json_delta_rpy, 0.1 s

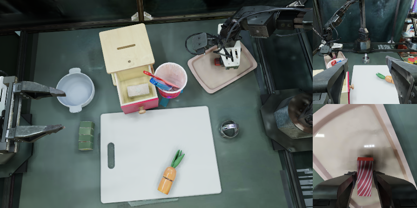R 226 -279 26, -2 -7 -100, 100 -6 -1, 25. L 10 170 294, 2 -100 3, -100 -2 7, 63. Camera -123 -13 715, 29 -2 -96, -8 -100 0

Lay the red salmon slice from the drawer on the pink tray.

{"right": {"position": {"x": -0.3, "y": -0.2, "z": -2.7}, "grip": 0.22}}
